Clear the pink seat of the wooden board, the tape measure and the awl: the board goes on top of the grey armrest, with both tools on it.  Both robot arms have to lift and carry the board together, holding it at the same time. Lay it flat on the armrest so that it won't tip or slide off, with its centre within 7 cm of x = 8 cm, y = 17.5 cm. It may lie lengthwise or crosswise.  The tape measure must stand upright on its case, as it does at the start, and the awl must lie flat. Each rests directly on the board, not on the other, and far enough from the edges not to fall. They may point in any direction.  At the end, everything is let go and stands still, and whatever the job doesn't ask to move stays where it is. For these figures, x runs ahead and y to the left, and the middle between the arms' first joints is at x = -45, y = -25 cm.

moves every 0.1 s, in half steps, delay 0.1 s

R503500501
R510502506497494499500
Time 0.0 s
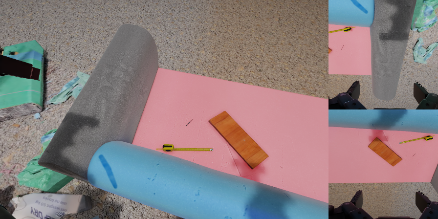C561 R598574273511587547403499524087 L423576317510588546403499523088

R519506517496486495500
R534510528493478495500
R543514539492472493500
R554520547489468492500
R561530557488460490500
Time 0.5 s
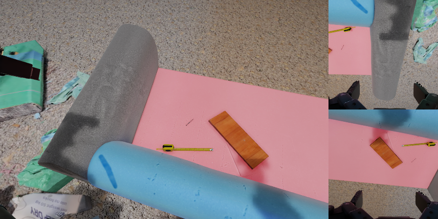C561 R603575278508589545401502513087 L423576317510588546403499523088

R568542567486454489500
R573554578486448489500
R575566586486444489500
R575582595486440489500
R574598602486436489500
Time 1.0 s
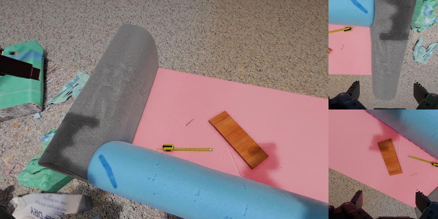C561 R620587295499593536405510472087 L423576317510588546403499523088

R570618608486434489500
R567634610487430491500
R557652612487428491500
R547668611488426493500
R535682608488426495500
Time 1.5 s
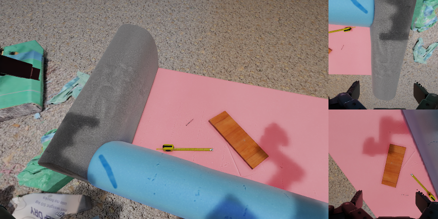C561 R633612317491596525429511430087 L423576317510588546403499523088

R525694601489426496500
R513704596490426498500
R500712587491428500500
R489714574491430500500
R479712561492432502500
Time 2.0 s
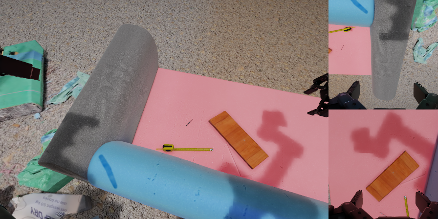C561 R638655339484598510480506402087 L423576317510588546403499523088

R471708550493434503500
R466700539494440505500
R460690528494444505500
R460672517495450504500
R461654510495456504500
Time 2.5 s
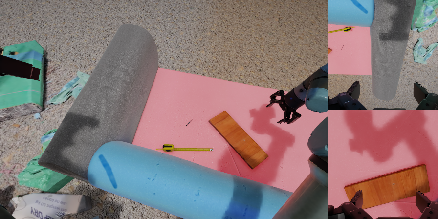C561 R631704350480598494532501405087 L423576317510588546403499523088

R464630504497464504500
R470608501497470504500
R477578498497478504500
R486550498499486503500
R493522499498494501500
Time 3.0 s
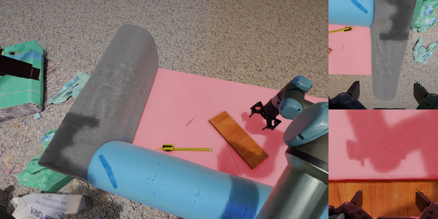C561 R624729351480597487555500416087 L423576317510588546403499523088

R497508499
hold
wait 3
L504500505
L520500515500502500500
L543502534497506499500
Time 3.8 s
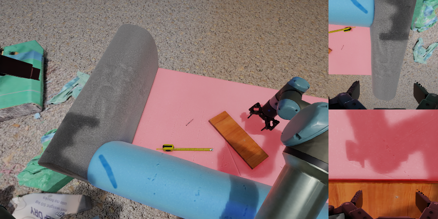C561 R623731351480597486556500417087 L423576317510588546403499523088

L570504553497510499500
L596510569496514500500
L623516578496516500500
L646528589494520501500
L667542592493522499500
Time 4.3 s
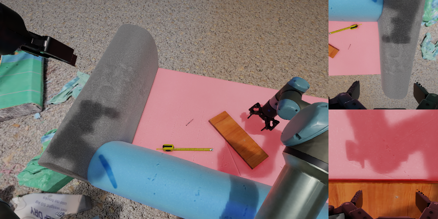C561 R623731351480597486556500417087 L442579330514589542405500531088

L689558595491524500500
L708576590491524500500
L724598582491526500500
L736622570491526500500
L744644555489528501500
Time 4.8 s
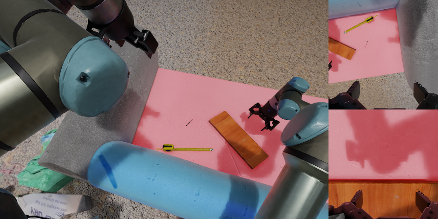C561 R623731351480597486556500417087 L487595350521592533412503548088

L749666537490528503500
L746684516490528503500
L738702495492528502500
L721712475490528503500
L704722457490526503500
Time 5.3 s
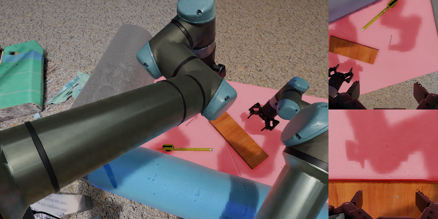C561 R623731351480597486556500417087 L541634356526594521425506566088

L683724442490524503500
L661724428492524502500
L635714421492522502500
L614702418494520501500
L590682421494518501500
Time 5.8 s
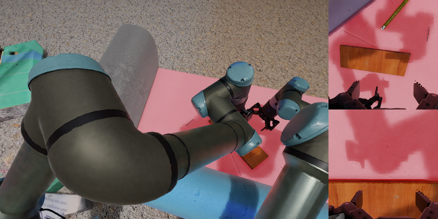C561 R623731351480597486556500417087 L578683342527596510438510578088

L569658427495516503500
L550628438496512502500
L535596452496508502500
L519560471
L509526487
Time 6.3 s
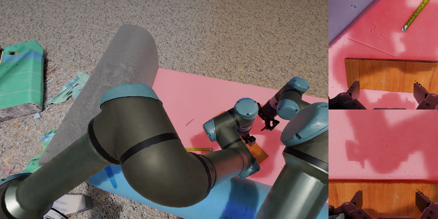C561 R623731351480597486556500417087 L591712328527596504446512583088

L503508496
hold
hold
hold
R500508500 L500514500496502497460
R498516501 L498524501493502495460
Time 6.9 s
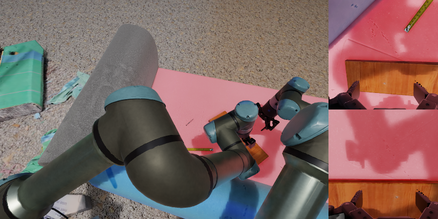C561 R623731351480597486556500417087 L592715327527596503446512583087

R498522501 L495534504490502494460
R498522501 L495532507490500494460
R498524501 L496532506489500492460
R498524501 L495532504489500492460
R498516501 L495522504493500495462
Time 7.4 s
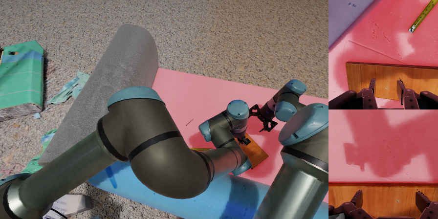C561 R623736351480597486556500417087 L591722327532595496448521583031

R498514501 L495522504492500497477
R498516501 L496524506491500495492
R498522501 L494532505488500495500
R496522502 L494534505489500492500
R496522502 L495532504489500492500
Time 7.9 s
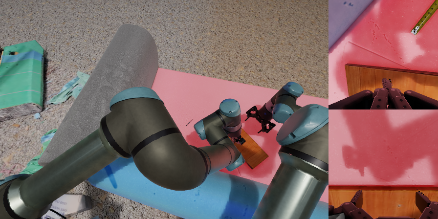C561 R623740351480597486556500417087 L591728327535593489449529581000

R496522500 L496534506489500492500
R498514501 L495520504494500496500
R498514501 L497522504496500497500
R498518501 L499524503497500499500
R497524499 L501534502496500497500
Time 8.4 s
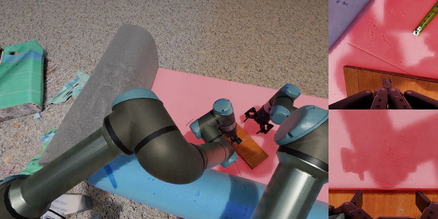C561 R622744351480597486556500417087 L590734328539591484450536579000

R498524501 L499532503495500498500
R496522502 L499534503
R496522502 L500532504496500497500
R496520502 L499532503496500497500
R498520501 L499526503
